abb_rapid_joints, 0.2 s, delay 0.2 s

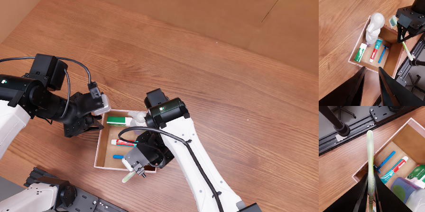R joints 46 118 96 -79 -27 -112, 194 54 114, -44 20 -88, 43 90 -1, 12. L joints 13 74 61 -73 29 58, 229 218 177, 17 -46 -87, -74 -64 19, 28. Camera 152 -3 760, 31 13 -94, 39 -92 0
T_ROB_R: MoveAbsJ [45.8,118.3,96.1,-78.6,-27.0,-112.0], vmax, fine, tool0;
T_ROB_R: g_MoveTo 11.8;
T_ROB_L: MoveAbsJ [13.1,74.1,61.0,-72.6,28.9,57.9], vmax, fine, tool0;
T_ROB_L: g_MoveTo 28.4;

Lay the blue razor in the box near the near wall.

T_ROB_R: MoveAbsJ [45.9,117.7,94.5,-76.4,-28.3,-110.7], vmax, fine, tool0;
T_ROB_R: g_MoveTo 0.0;
T_ROB_L: g_MoveTo 28.9;
